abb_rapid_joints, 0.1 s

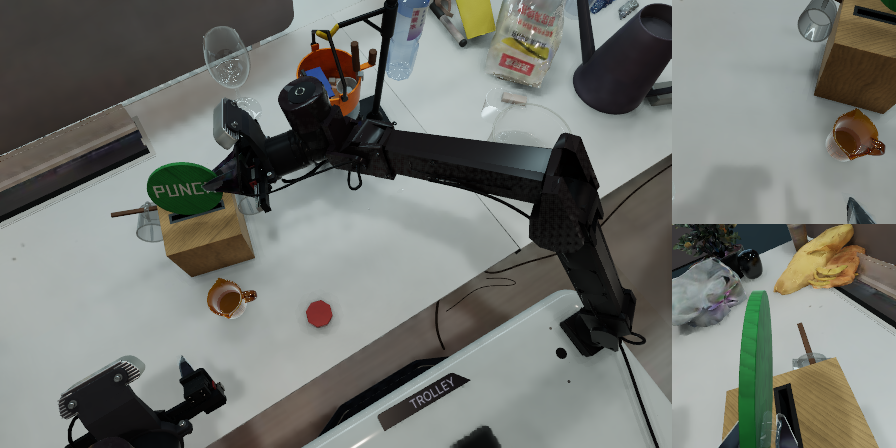R joints 35 129 109 3 -38 2, 458 141 205, 24 94 -25, 91 -31 -28, 6. L joints 3 37 47 -47 3 0, 237 318 209, 77 2 -63, 3 -100 1, 85. Camera 117 126 771, 32 -18 -93, -48 -87 1
T_ROB_R: MoveAbsJ [34.6,128.7,108.6,2.8,-37.9,1.5], vmax, fine, tool0;
T_ROB_R: g_MoveTo 5.9;
T_ROB_L: MoveAbsJ [3.4,37.4,47.0,-47.0,3.2,-0.1], vmax, fine, tool0;
T_ROB_L: g_MoveTo 85.0;

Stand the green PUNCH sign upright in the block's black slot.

T_ROB_R: MoveAbsJ [34.6,131.7,116.4,-6.6,-40.0,-16.5], vmax, fine, tool0;
T_ROB_R: g_MoveTo 0.0;
T_ROB_L: MoveAbsJ [3.4,37.4,46.8,-47.2,2.5,0.2], vmax, fine, tool0;
T_ROB_L: g_MoveTo 85.8;
